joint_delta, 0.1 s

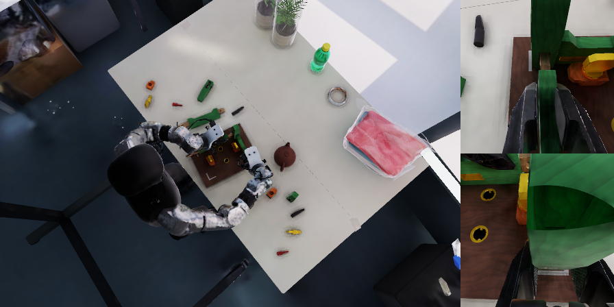R joints -51 -34 40 43 21 5 64, 351 -60 30, 16 78 -61, 98 -20 -1, 26. L joints -31 30 -39 -20 -74 42 60, 321 45 47, 78 -16 -60, -19 -98 0, 14. Camera 107 -282 1257, 15 21 -97, 79 -61 -1

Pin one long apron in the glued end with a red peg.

R500502501502500497506474 L498498501506502502498486
